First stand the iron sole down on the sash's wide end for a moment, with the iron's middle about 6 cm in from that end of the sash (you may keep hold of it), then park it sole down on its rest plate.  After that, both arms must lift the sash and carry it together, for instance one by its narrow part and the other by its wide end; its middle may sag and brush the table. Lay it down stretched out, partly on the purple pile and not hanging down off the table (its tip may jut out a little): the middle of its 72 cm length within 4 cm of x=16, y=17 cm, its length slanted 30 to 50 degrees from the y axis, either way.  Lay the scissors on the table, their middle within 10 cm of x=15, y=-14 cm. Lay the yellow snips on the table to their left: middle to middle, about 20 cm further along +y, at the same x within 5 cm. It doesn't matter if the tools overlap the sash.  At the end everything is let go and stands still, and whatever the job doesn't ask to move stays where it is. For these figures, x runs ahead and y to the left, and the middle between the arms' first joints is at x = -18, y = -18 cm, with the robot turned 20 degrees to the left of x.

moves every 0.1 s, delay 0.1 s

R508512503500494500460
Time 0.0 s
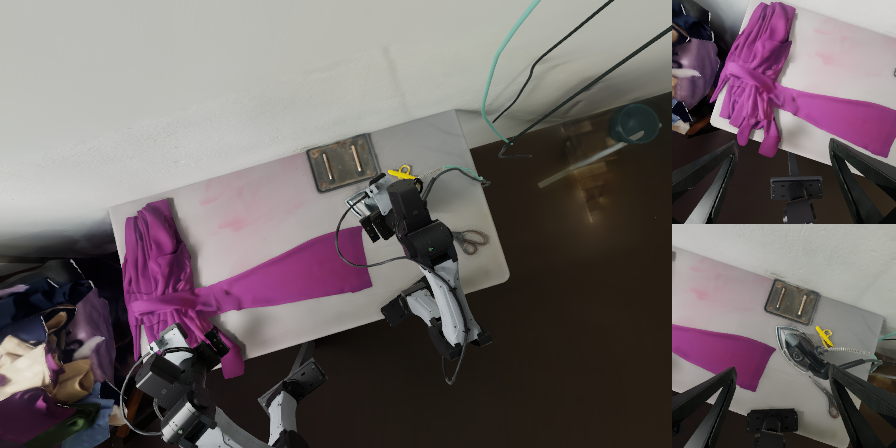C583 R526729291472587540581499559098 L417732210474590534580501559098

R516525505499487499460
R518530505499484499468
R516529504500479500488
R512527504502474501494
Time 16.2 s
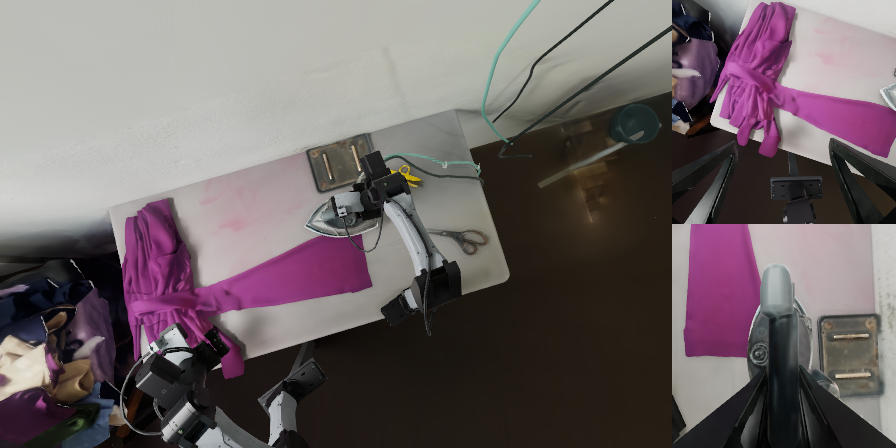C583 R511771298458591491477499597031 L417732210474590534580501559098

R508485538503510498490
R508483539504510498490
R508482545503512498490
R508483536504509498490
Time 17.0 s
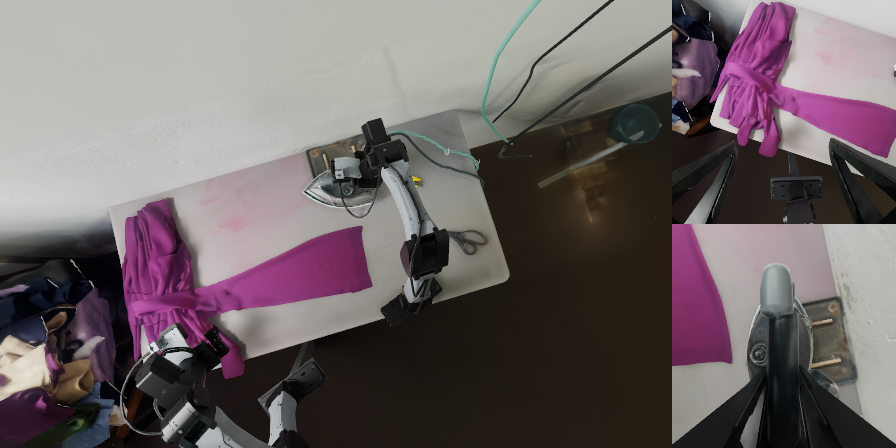C583 R510772321457590496493501600031 L417732210474590534580501559098

R511478539506510497490
R512477539505511497490
R512476545505512497490
R511477536506510497490
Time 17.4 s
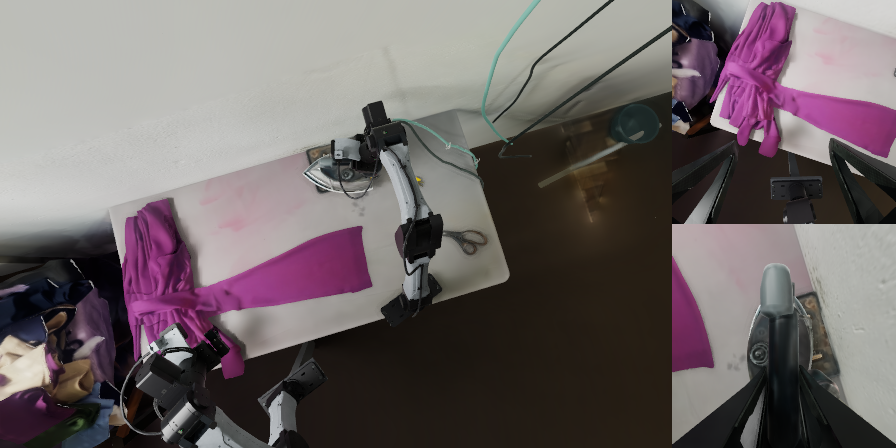C583 R510772333458591499501501600031 L417732210474590534580501559098

R512483529507509497490
R514489521506508497490
R514494514505507497490
R512498513506506497490
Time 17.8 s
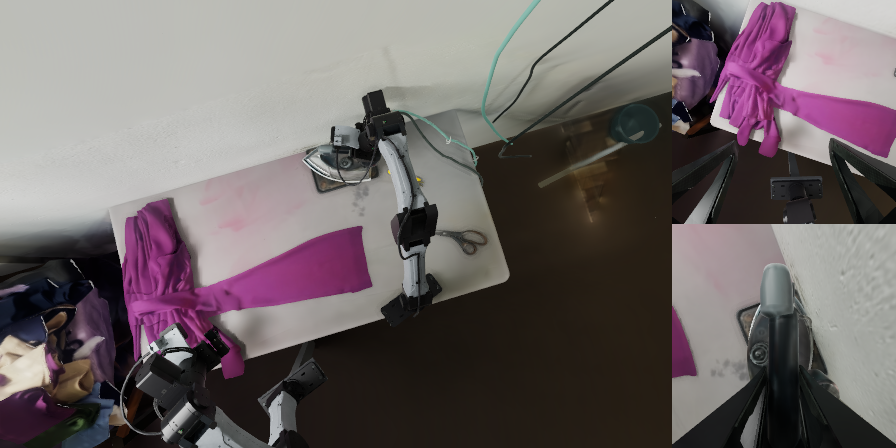C583 R510775339458591501505501600031 L417732210474590534580501559098

R500500500500500500490
R500500500500500500490
R501500499
hold
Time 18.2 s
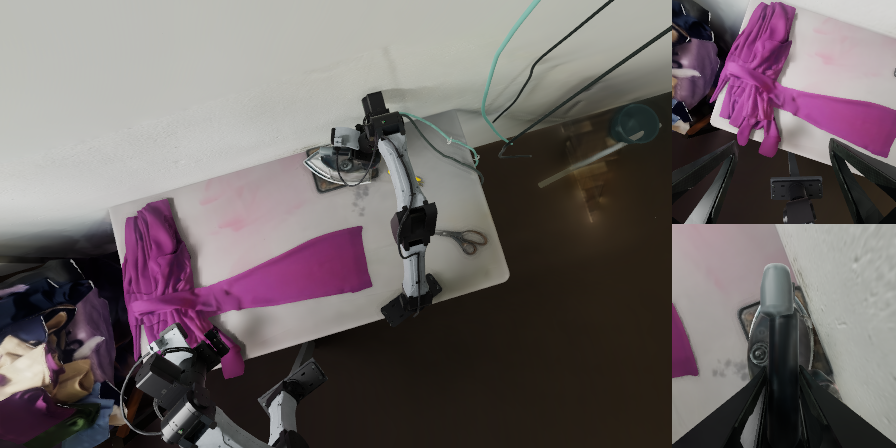C583 R511777338458591500506503600031 L417732210474590534580501559098

hold
hold
hold
hold
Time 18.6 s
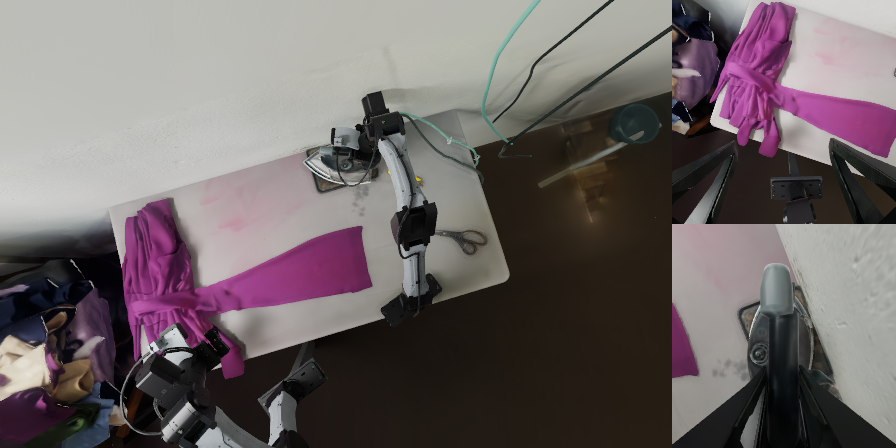C583 R510777338458591500506503600031 L417732210474590534580501559098

R502503498
R502507497
R503510496
R503513496
R503514496
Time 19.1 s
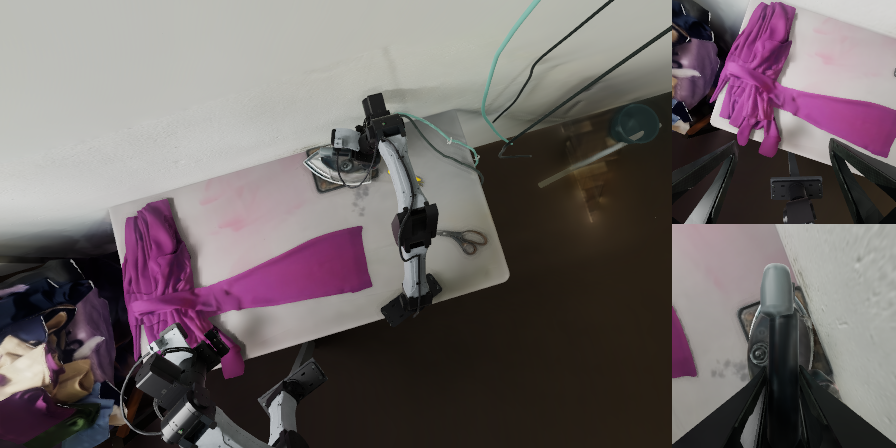C583 R511777338458591501506501600031 L417732210474590534580501559098

R503516496
R503519496497500499490
R503520496497500499490
R503520496496500498490
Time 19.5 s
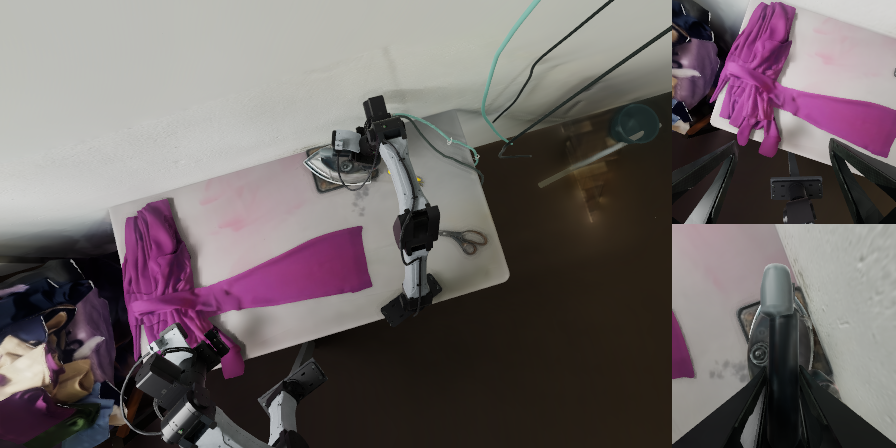C583 R511777337457590503506500600031 L417732210474590534580501559098

R503520497496500498490
R503519497496500498490
R503519497496500498490
R503519497496500497490
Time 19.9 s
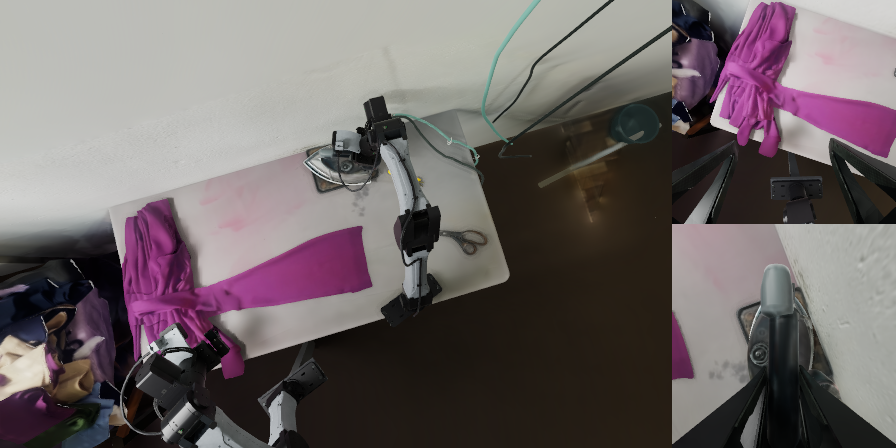C583 R511777337456590503505499600031 L417732210474590534580501559098

R503519497496500497490
R503519497496500497490
R503519497496500497490
R503519497496500497519
R503519497496500497519
R503519497496500497517
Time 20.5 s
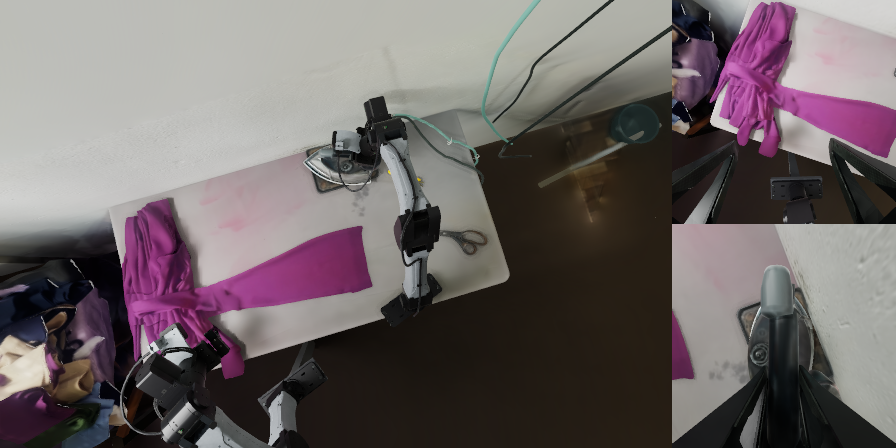C583 R509777338453588504505499600040 L417732210474590534580501559098

R514524494494502490500
R520527491493503487500
R520525492493503487500
R524508494495502488500 L501511503499495499462
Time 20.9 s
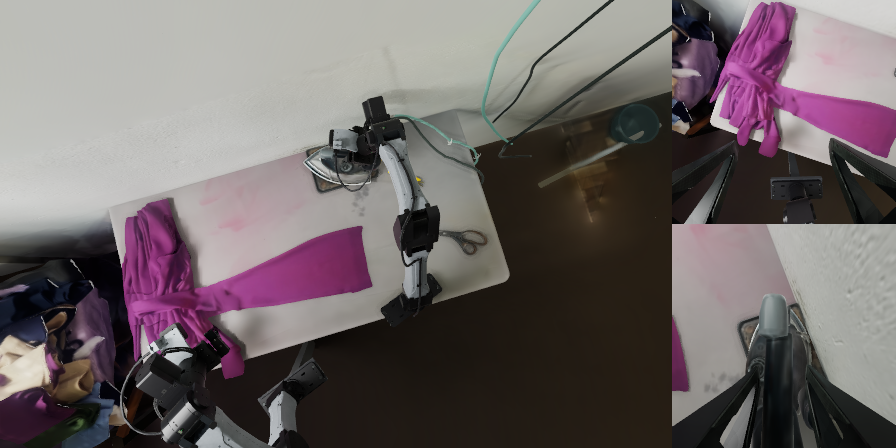C583 R507778337449586502504500600049 L417732210474590534580501559098

R526489498498502490500 L501523505499489497462
R527473502501502493500 L501532507498484496479
R527464503503501494500 L499532508500481497500
R527471491502507494500 L497529509501479499500
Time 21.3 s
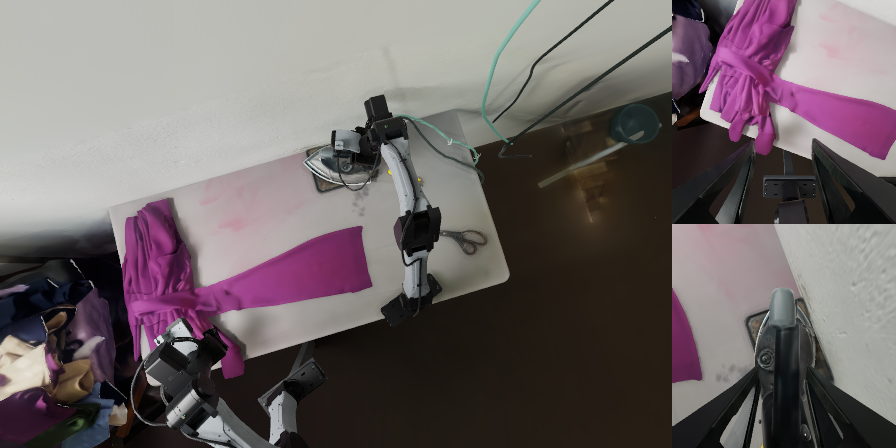C583 R510770337451587502504500600049 L419742211477593528575499566061

R523478478500513493500 L496528509501478499500
R519488463498520493500 L495527509501477499500
R515485465502525493500 L495528509501477499500
R509486482505520494500 L494520507501482500500
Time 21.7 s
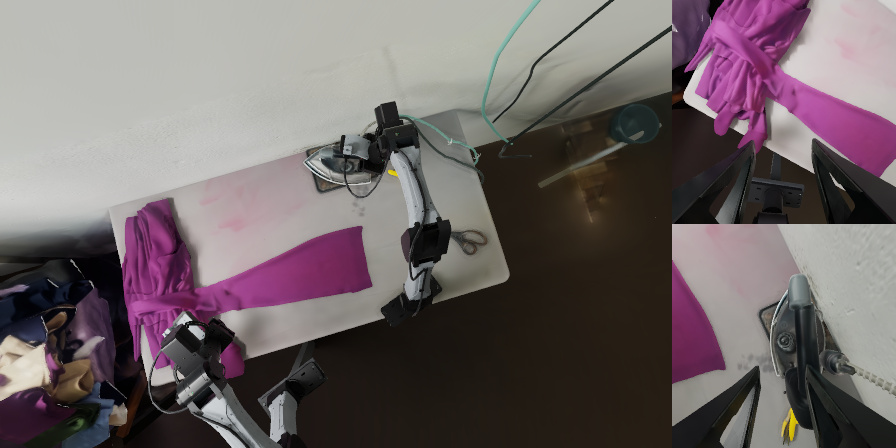C583 R515768326453588501514506599049 L420751214476594523564498577061

R506489486506522494500 L494522507500483499500
R507496485505525493500 L494525508500482499500
R510501486503522493500 L496521505499485499500
R509497484505523493500 L497525505499485498500
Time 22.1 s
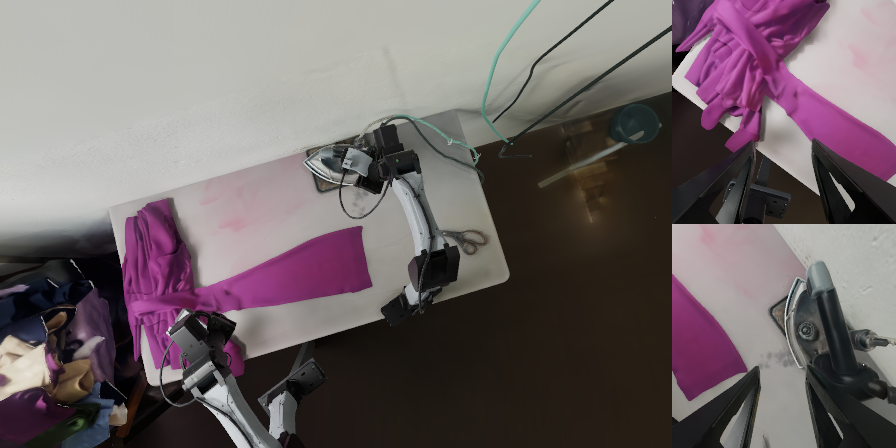C583 R515766315457590507532507594049 L420758216475595518552497586061

R509498485506526494500 L497525506499483499500
R510501486505522494500 L497522505499486499500
R510503485505523494500 L498524505498486498500
R510506486506524494500 L497523505499485499500
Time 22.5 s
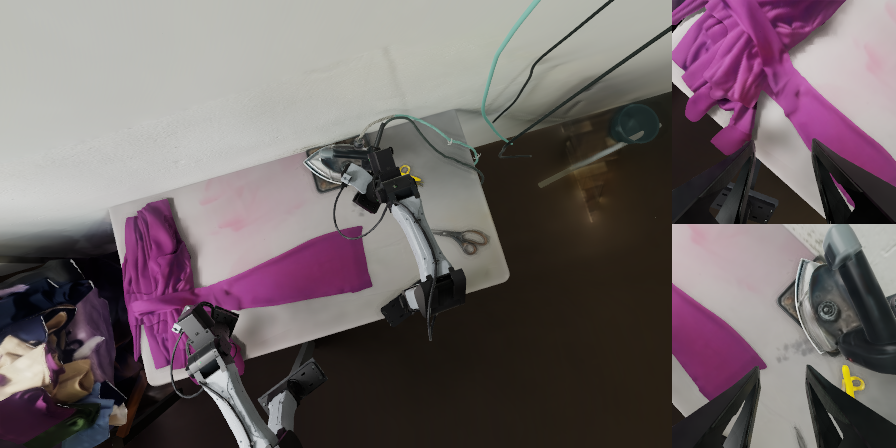C583 R516768305461591513548508587049 L421766218476596514541497591061

R510509483505523494500 L498523504498485499500
R510510482506523494500 L499525504498485498500
R510511485507524495500 L498524503498485498500
R510515483507525495500 L498525503498485498500
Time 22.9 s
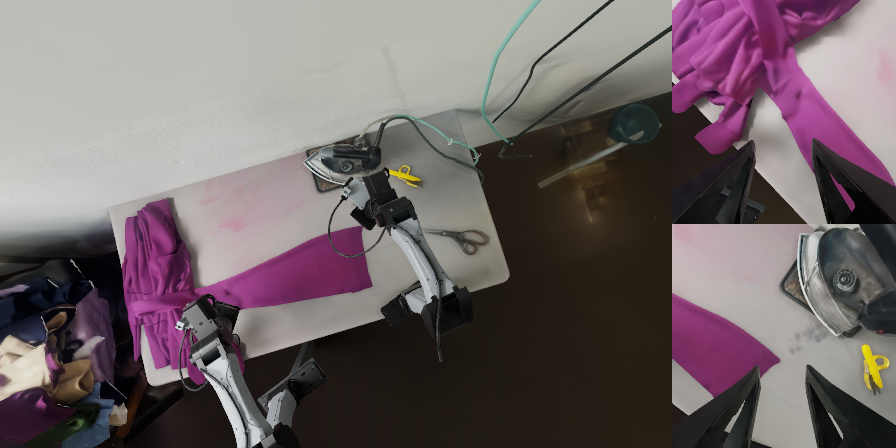C583 R516772294467593517562508578049 L421772220477597510529497596061

R510517483506525495500 L499526503497485498500
R509517484507526495500 L499526503497486499500
R509518485507526496500 L500526502497486499500
R508510496508522496500 L499518500498489499500
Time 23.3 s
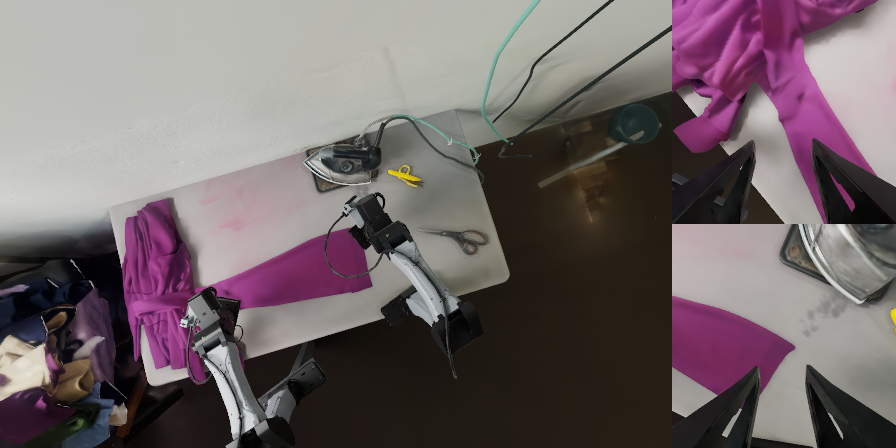C583 R517781282474595519574507567049 L421780222479598506518498598061

R509510496509522497500 L499518500498488499500
R508512494509523497500 L499520501497488499500
R508516487508523497500 L501524501496487498500
R508510494508520497500 L501521499496490498500
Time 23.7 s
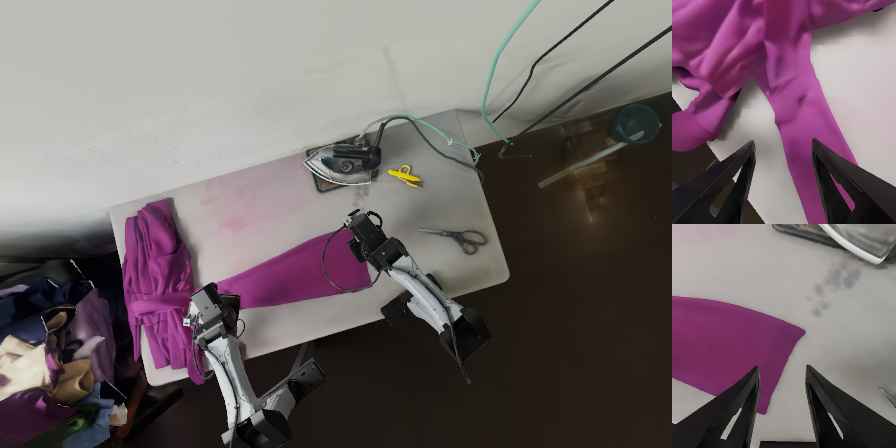C583 R518788271480596521584505554049 L421786225481598503507498600061

R507507500509520497500 L501518497497490499500
R506505503510519498500 L500514497497491499500
R506505502510517498500 L501515497497492499500
R506504504510516498500 L501515497496493499500
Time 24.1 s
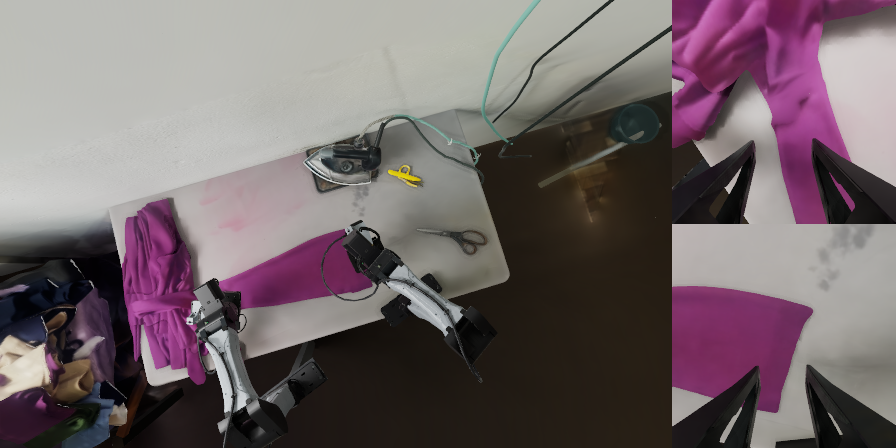C583 R518792266485596523589504545049 L421789225482598502500498600061

R506501507510514499500 L502512496496494499500
R505500509510512499500 L502511495496495499500
R505499509510511499500 L502510495496495499500
R504498509510510498500 L502510495496496499500
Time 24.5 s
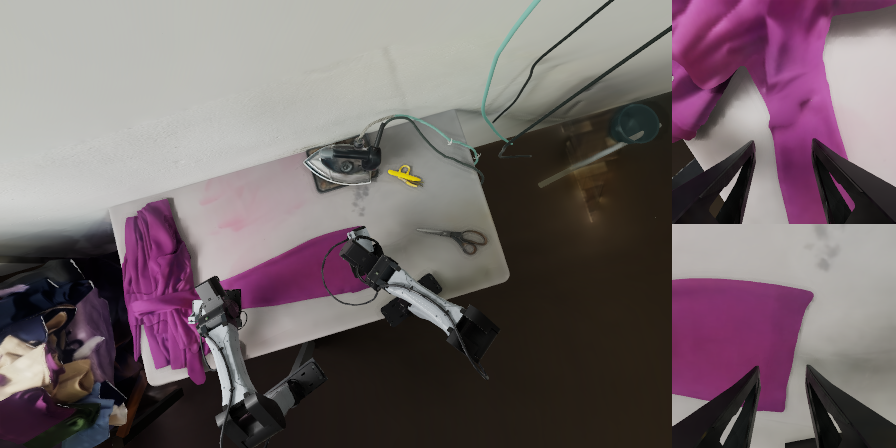C583 R519795262487596524593503537049 L421792226483599501495499600061

R504499509509510498500 L502510495496496499500
R504499509509509498500 L502510494496496499500
R505498511509508498500 L502508494496497499500
R505497513509507498500 L502507493496497499500
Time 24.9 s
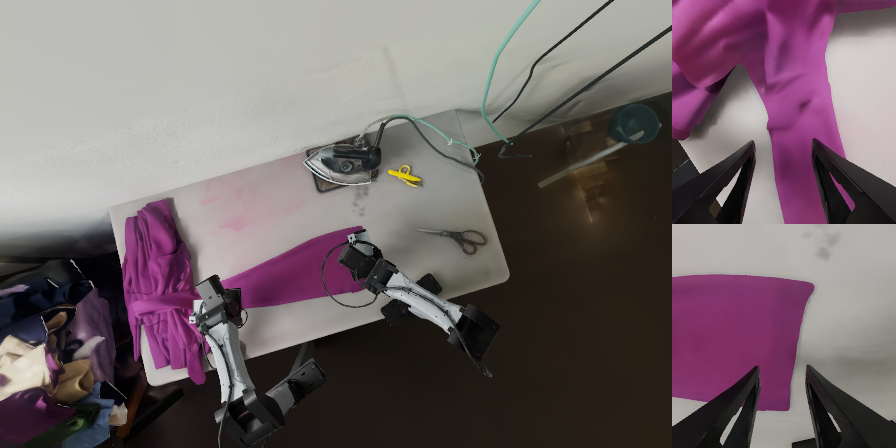C583 R519796260489596524594503533049 L421793227483599500493499600061

R505496515510506498500 L503506493496498499500
R504496515510505498500 L503506493496498499500
R504496515510504498500 L503506493496499499500
R504495515509504498500 L502505493496499499500
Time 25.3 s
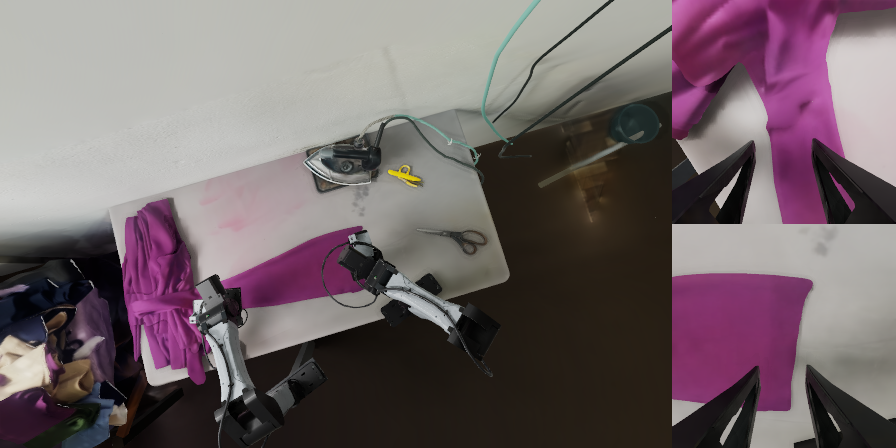C583 R519796260490596525595502531049 L421794227484599500492499600061

R503495514509503498500 L501503494497499500500
R503496511507503498500 L500501496
R502497508505502499500 L500500497
R502498505503501500500 L500500498
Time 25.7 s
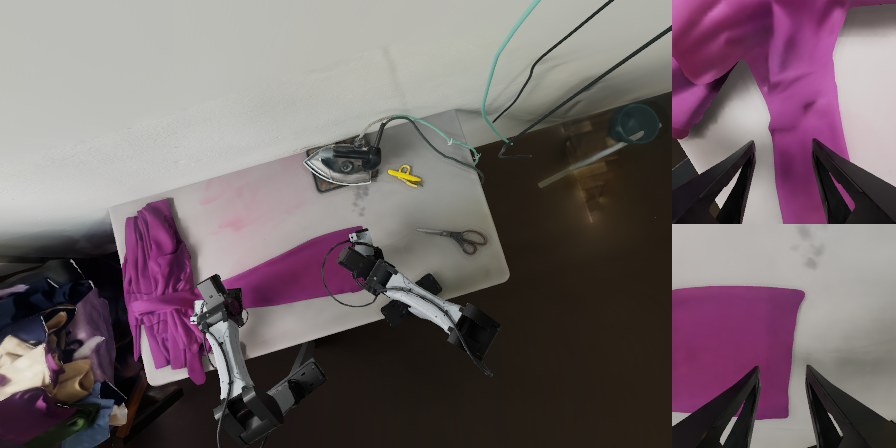C583 R520796263492595531596499528049 L421795226484599498491501600061

R501498502
hold
hold
hold
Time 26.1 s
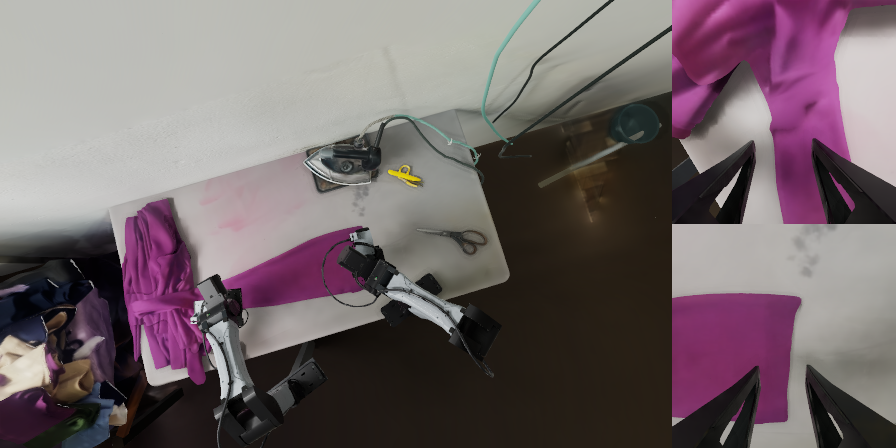C583 R520795264491594533596499528049 L421795225483599497490501600061

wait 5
R501510499 L502510499
R502518499 L503519498
R501517499 L502518500
R498515501 L500517504
R495511504 L498514508503499502500
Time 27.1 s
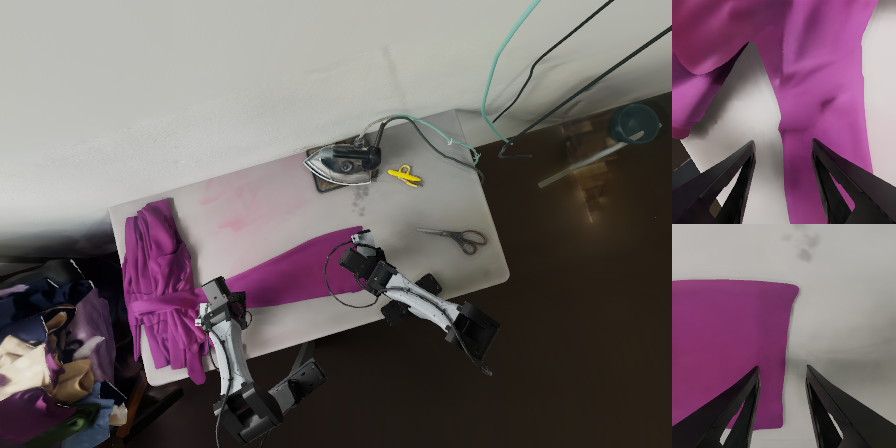C583 R522800263494595532596497528049 L423800222485599494491505599061

R496512504501499502500 L498515507503499502500
R496511503 L498514506503499501500
R495510503 L497512505503499501500
R495509503 L496510506503499501500
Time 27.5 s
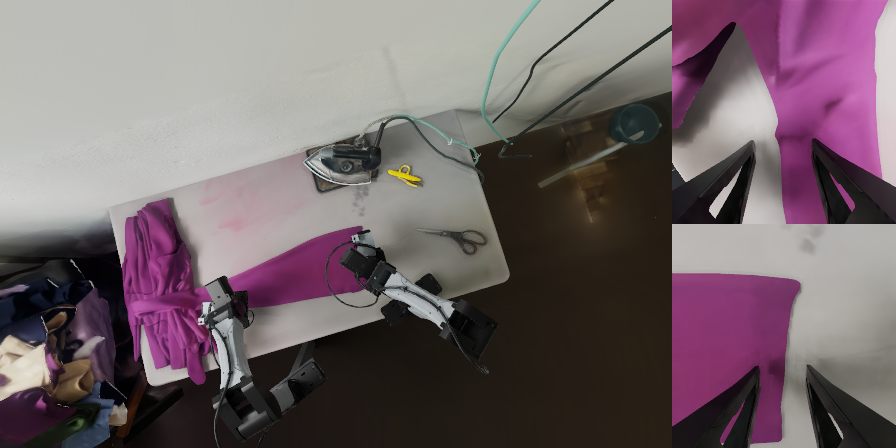C583 R522803263493594532596497528049 L424804223485599495491504600061

R495507502 L496507507503499501500
R495507502 L497508506
R495507502 L497508505
R496507502 L498509504
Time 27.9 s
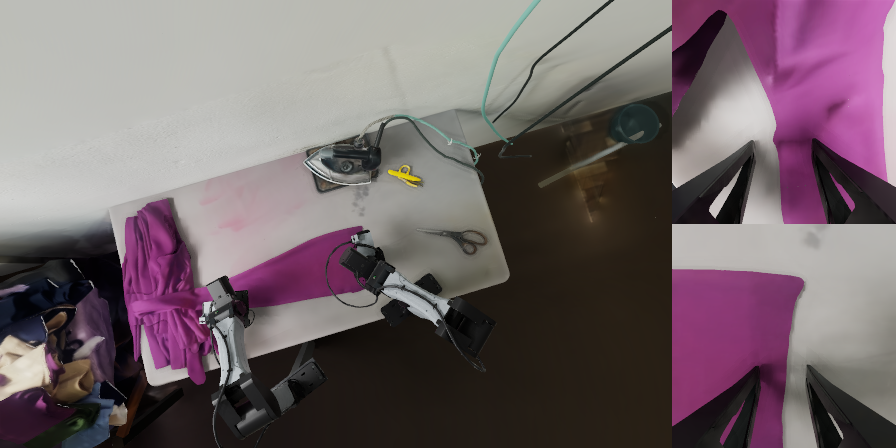C583 R522806263493594533596498529049 L424806223484599495491503600061

R497505501 L498508504
R497504501 L499508504
R497503501500499501460 L498508504501499501460
R497503501500499501460 L498508504501499501460
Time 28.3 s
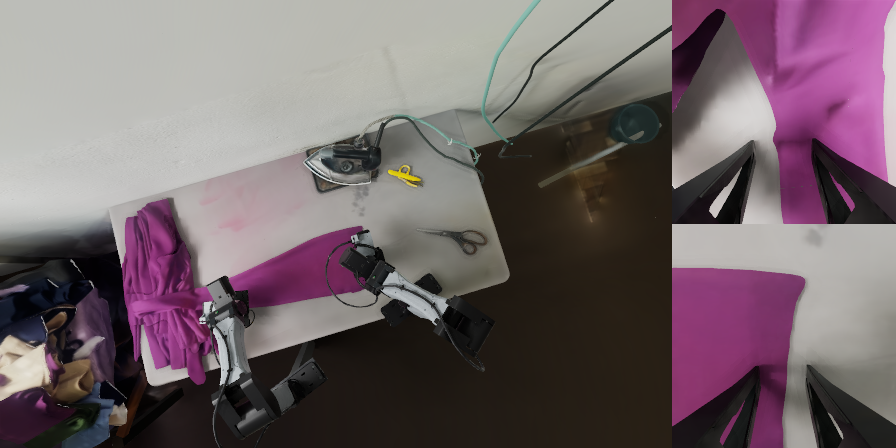C583 R521806263491594533596499529040 L423806224484599497491502600052

R501504501500500499469 L499507499499499500460
R505504499499500497490 L501507492497499498478
R505504499499500497492 L501508495498499498489
R505503499499500498492 L500507497499499498491
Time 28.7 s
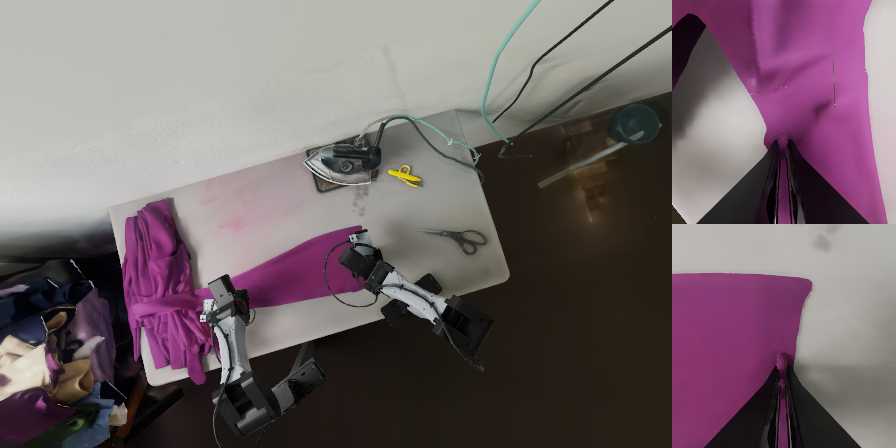C583 R520807264489594533596501529008 L423806225482598498492501600010

R504503499499500498492 L500507498500498499491
R504503499 L500507498500498499491
R505503499 L500507498
R505503499 L500507497
R505503499 L500507497
R505503499 L501507497
R505503499 L501507497
R505503499 L501507497
R505503499 L500507497499498498491
R505503499 L501507497499498498491
R502480498501500498492 L501483499499497501491
R500458498502500499492 L501460501499497504491
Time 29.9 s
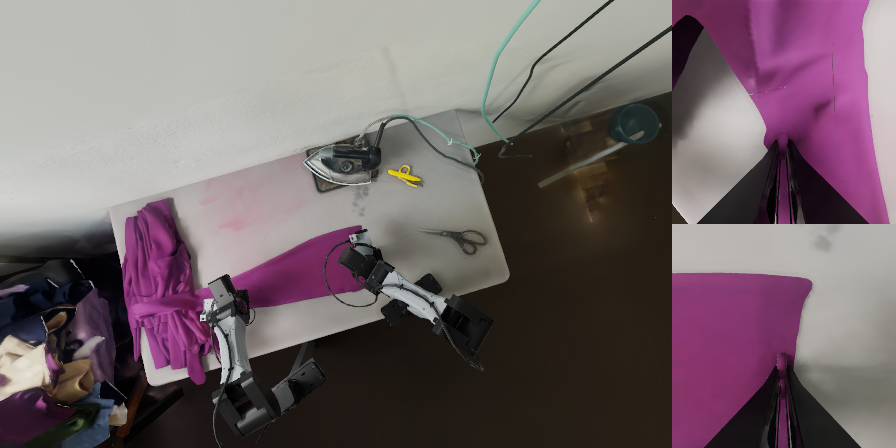C583 R520807264489594533596500529008 L423806225482598498493501600010

R497439501504500500492 L501440501499497507491
R495429503505500500492 L498425504502496510492
R490448513504498499492 L493436504503492510492
R488468521502495497492 L491456501501488508492
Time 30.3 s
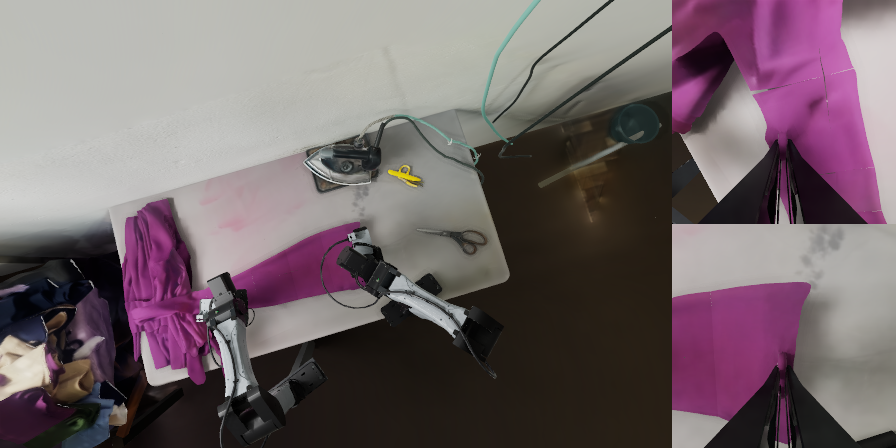C583 R516787266486591538595502531008 L424790227477597496493502600009

R486484525501492497492 L490474499500487506492
R479489530501489499492 L488484500501486505492
R470488533501487502492 L486488503502485505492
R465488535502487504492 L483490505502484506492
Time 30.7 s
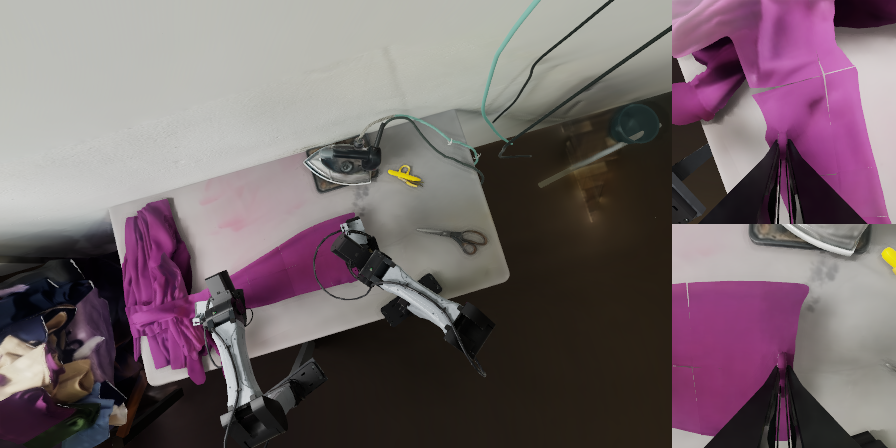C583 R513786274489593536592496539008 L424786225476597491485505599009

R462489536503487505492 L482490506503483506492
R460488537503487506492 L481490506503482507492
R460488536503487506492 L481490506503483507492
R458488536503487506492 L481490507504483507492
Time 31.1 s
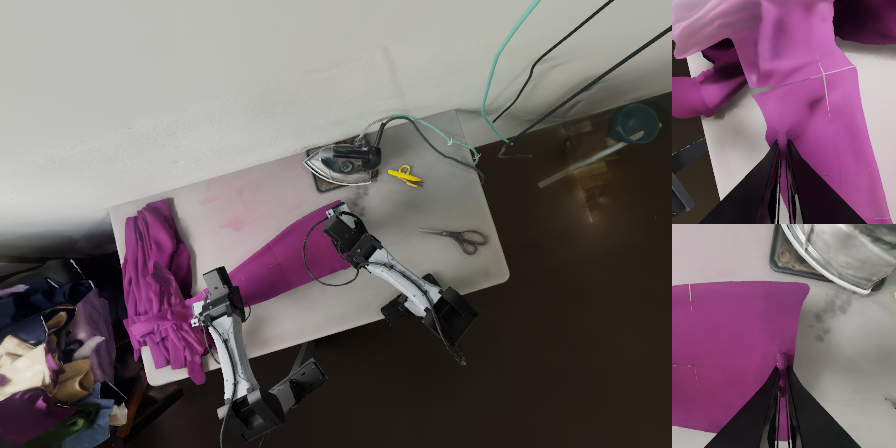C583 R505787283486593535588496548008 L422786226475596487475506597009

R458488535503487506492 L480490506504483506492
R458488534503487506492 L481490506504483506492
R458488533502487506492 L481490506503483506492
R458489532502487505492 L483490507503483506493
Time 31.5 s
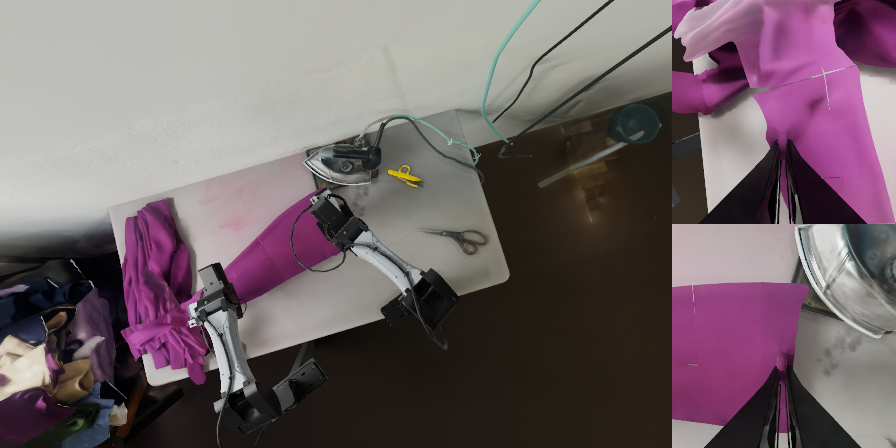C583 R495786294481592533582497557008 L418786227475595484464506593009

R458489531502487505492 L483491506503483506493
R458491530502487505492 L483491506503483506493
R458492529501487505492 L483492506503483506493
R459492528501488505492 L484492506502484506493
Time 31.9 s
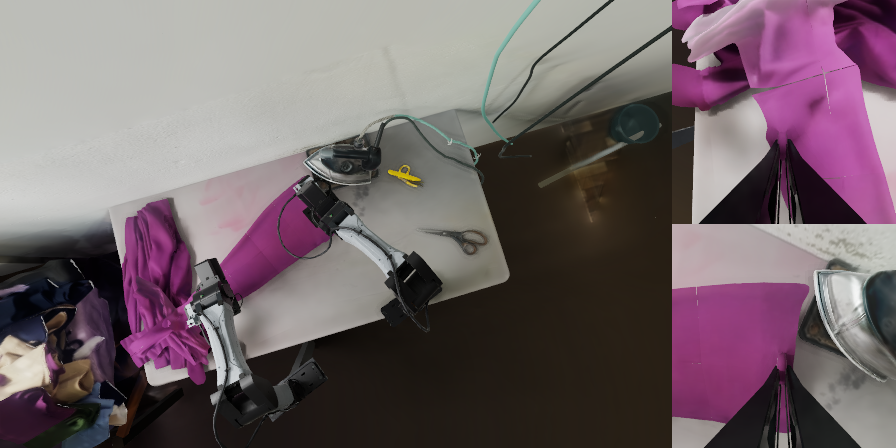C583 R483786304475591532575497567008 L416786228475595480453506588009

R459496526500488504492 L484495506502484506493
R460499524500488503492 L485498505502484505493
R461502523500488503492 L485500504502484505493
R462508521499489503492 L485505504502485505493
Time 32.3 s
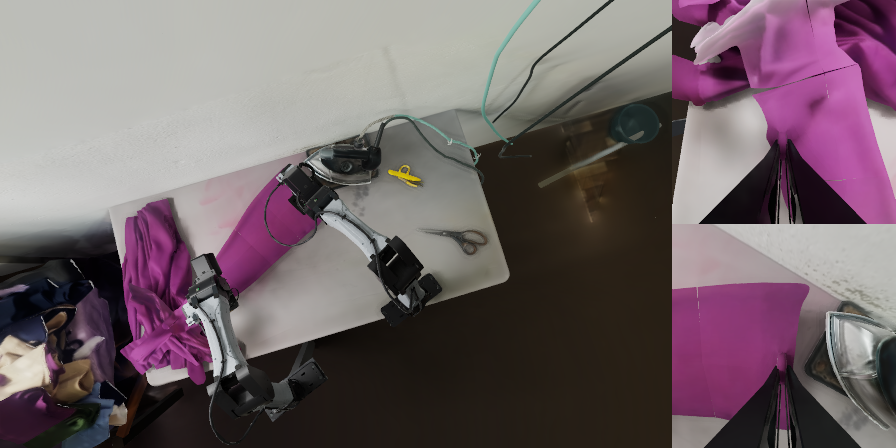C583 R471787313470591530567497575008 L413787230475594476443506582009

R462511520499489503492 L486508504502485505493
R463513518500490504492 L487510505502487504493
R473506512500493504492 L488506506502490504493
R480507508500495504492 L489507505503492504493
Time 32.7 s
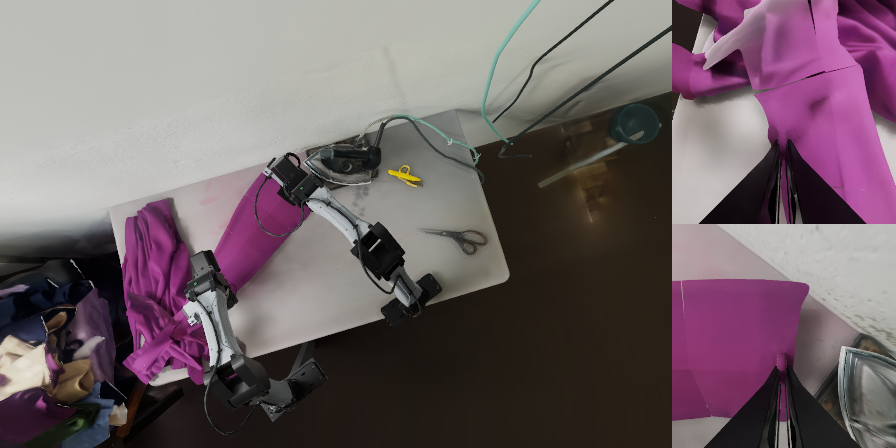C583 R462794319468591526559498581008 L411792230477593472434506575008

R483506507501496505492 L489509505503494504493
R483509507501497505492 L489511504503495504493
R484510507501497505492 L491514503502495504493
R485509506501497505492 L491513502502495503493
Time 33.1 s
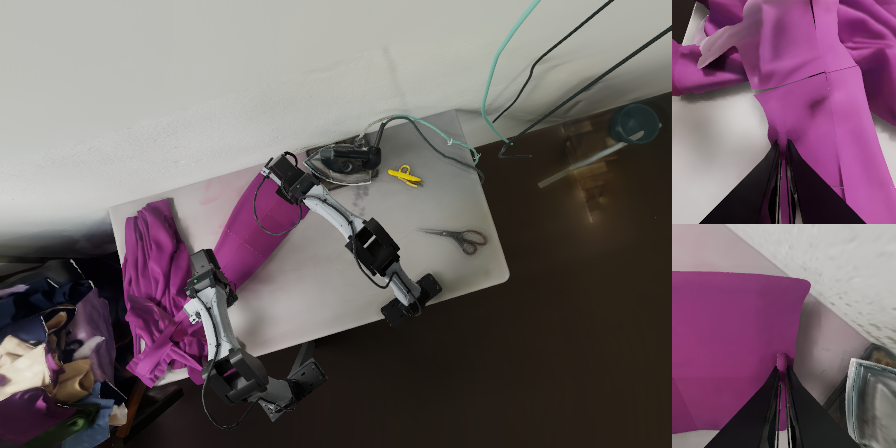C583 R460799320468591525557498582008 L410796231477593471432506573008

R486507506501498505492 L491509502503495504493
R487505506501498504492 L490507503503495504493
R488504505501498504492 L490505502503495504493
R490505504501498504492 L491505503503495504493
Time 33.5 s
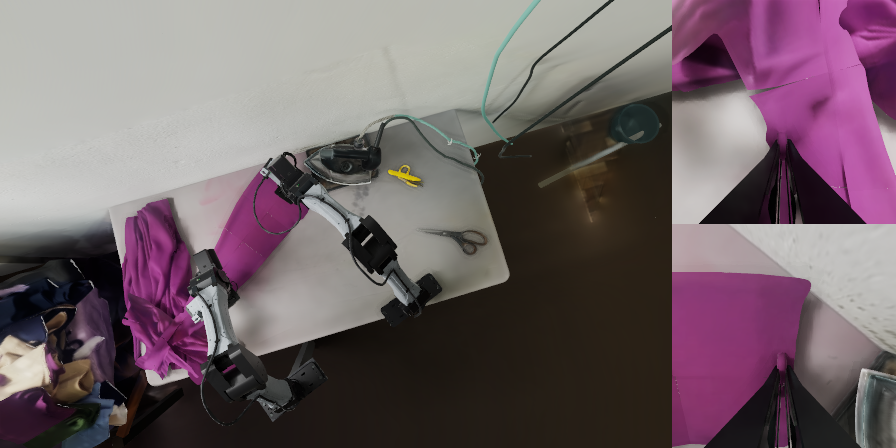C583 R459802321467591525556498583008 L410799231477593471432506573008

R490505503501498504492 L491507502503495504493
R491506503501498503492 L491507502503495504493
R493507501 L491505502503496503493
R494506500 L491502502502496503493
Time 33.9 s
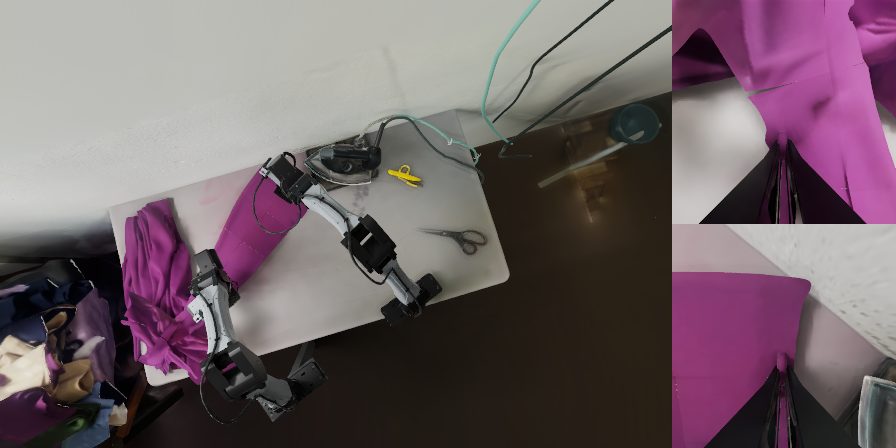C583 R458803322465590525555498583008 L410801231477593471431505572008

R494504500 L491500502502496503493
R494503500 L491499502502496503493
R494503500 L491499502503496503493
R494503500 L491498502503496503493
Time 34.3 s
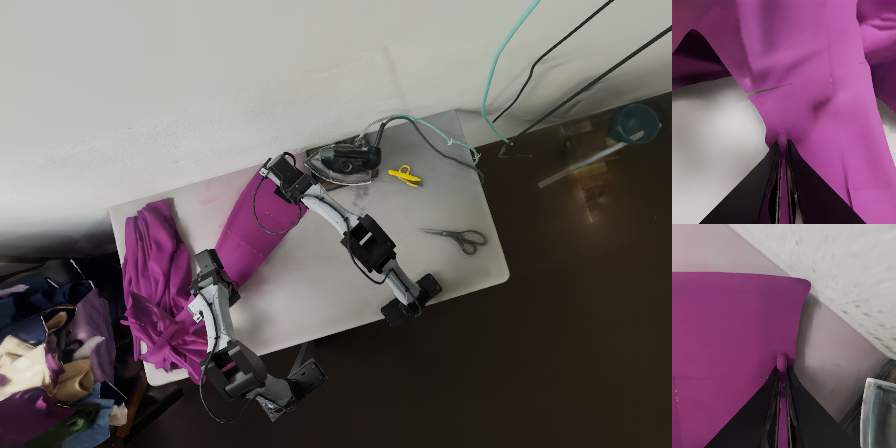C583 R457803322465590525555498583008 L410802231477593471431505572008

R495503500 L492498502503496503493
R496501499 L493498502502497503493
R498500500 L494498502502497503493
L495498502502497503493
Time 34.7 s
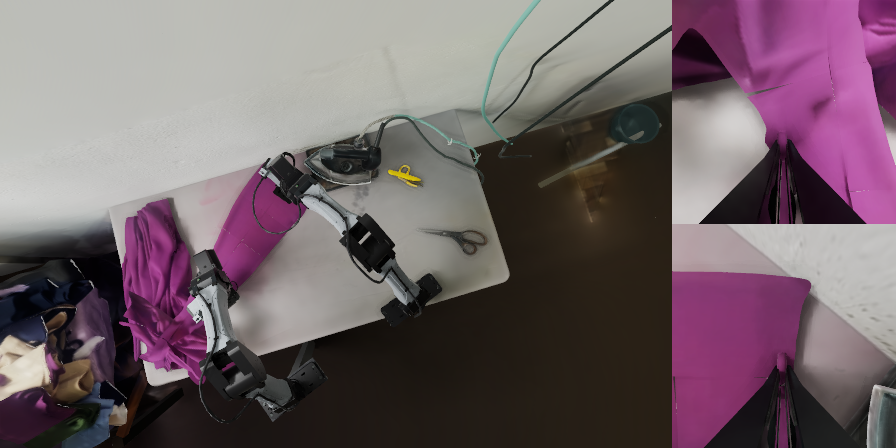C583 R456804322463589525555499584008 L409802231477593471430504571008

L495498502502498502493
L496498502
L496498502
R502501499 L497498502
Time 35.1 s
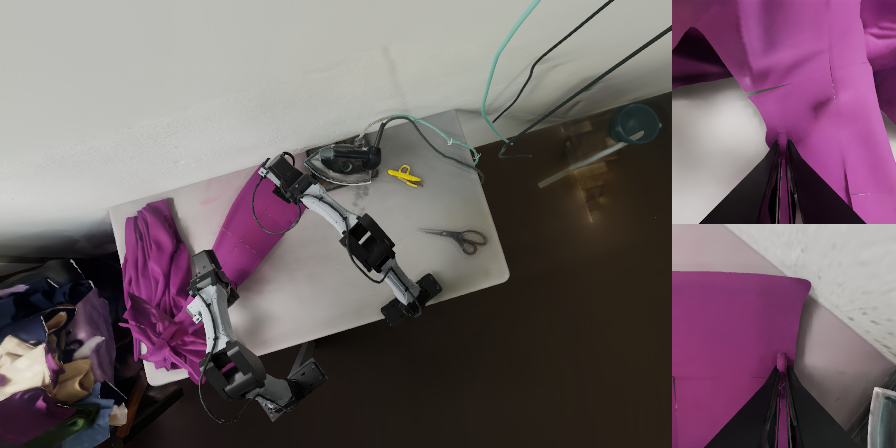C583 R456804322462589525554500584008 L409802231476593472429503571008

R502501499 L498498502
R503502499 L498498501
R503501499 L498498501
R503502499 L499498501
R502501499
R502501500
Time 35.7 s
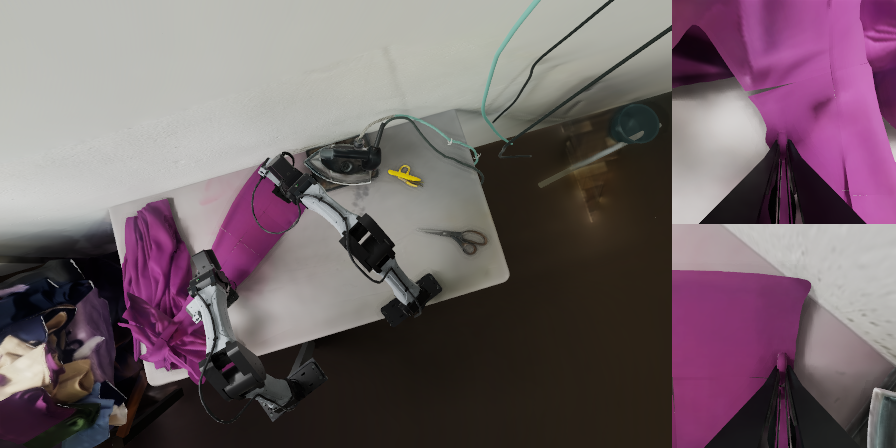C583 R455803322462589525554500584008 L408802231476593472429503570008

R502501500
R502501500
R502501500
R502501500
R502501499
R502501500500500499532 L500500500500500500533
R501501499500500499532 L500500500500500500533
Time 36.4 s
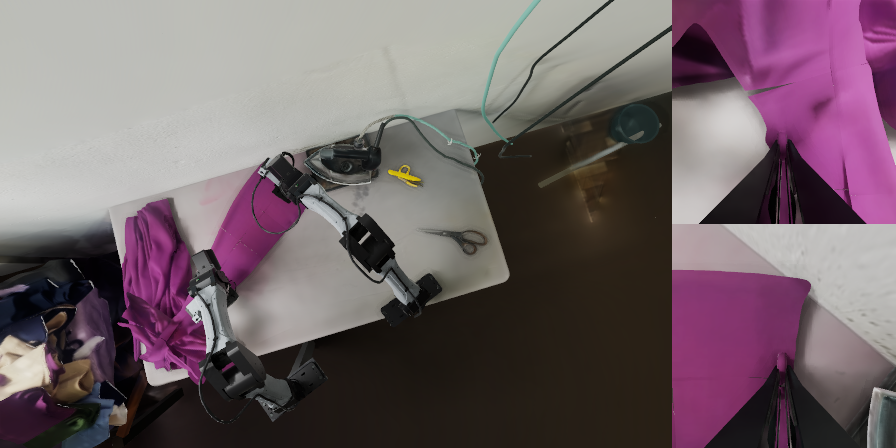C583 R456804322463589525554499584012 L408802231475593472428502570012

R500500500500500501524 L502500500499501499524
R494495502501500504500 L510502499497505496500
R492493503501500505500 L512503499497506495500
R492493503501500505500 L511503498497505495500
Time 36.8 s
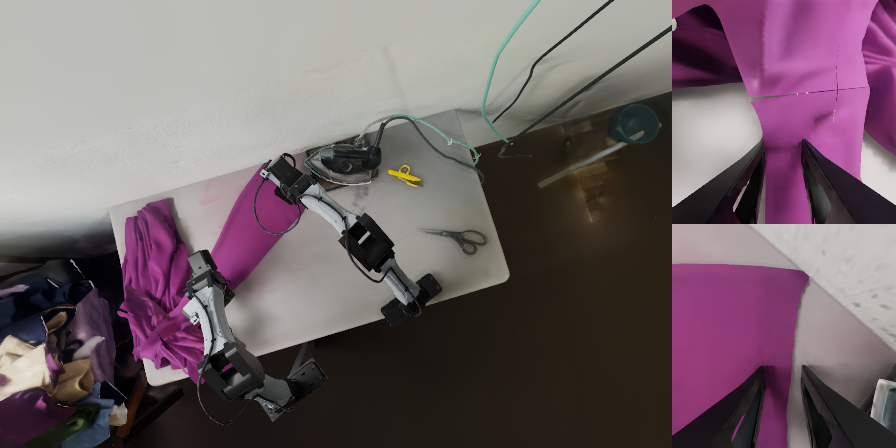C583 R458806321467591523555498584039 L405801232473592473425497566040

R493493503501500505500 L510503497497505495500
R499475498501502504500 L510482497497504496500
R507458493500504503500 L508461496498502496500
R514456488499510502500 L503448495499502497500
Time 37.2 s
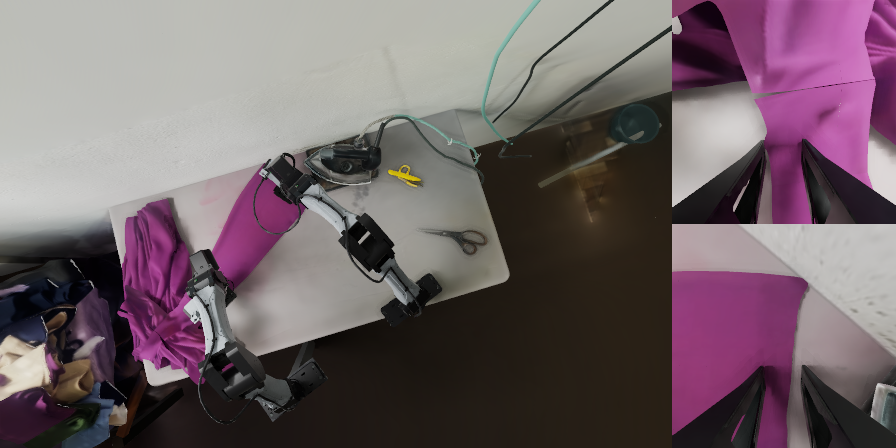C583 R458805321466591524555498584039 L406800231474592472428501569040

R518455486500516502500 L499441494
R519465486500517501500 L500448489
R527479482499522499500 L500457483499508498500
R532487477498525499500 L497463477499514497500
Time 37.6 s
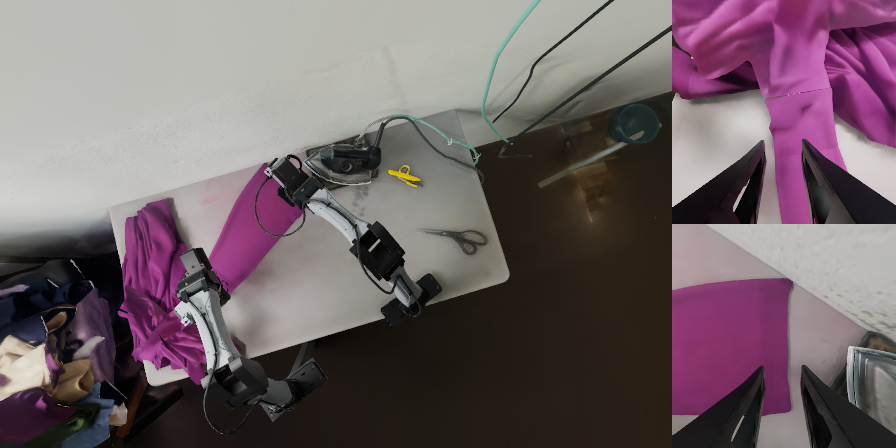C583 R463795318467590527565501576039 L406784232473593474430500571040

R535487473498527499500 L493464473499520497500
R533481475500529500500 L491465470500523497500
R531478479502530501500 L490468470500525497500
R533479478502530501500 L489471471500526497500
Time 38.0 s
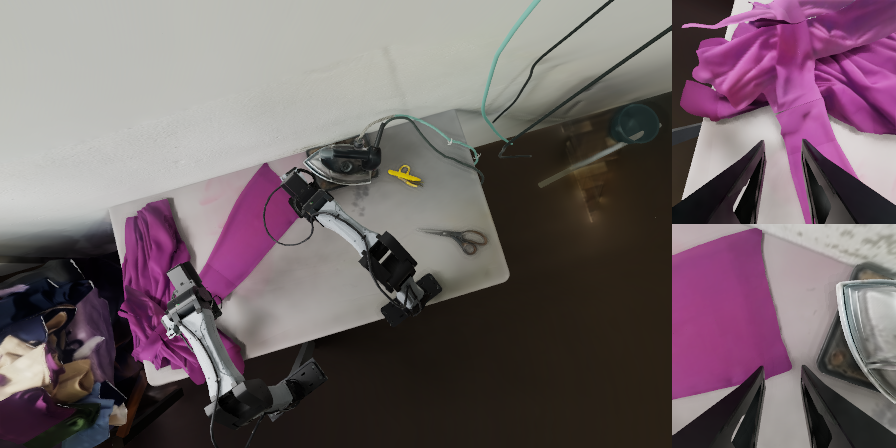C583 R475796308478593529581501558039 L404773224471593479443500582040

R536483477502531500500 L489471473500527497500
R539485477501531499500 L489471475500527498500
R540487478501531499500 L493481484500520498500
R542487479500531498500 L497491493500514499500
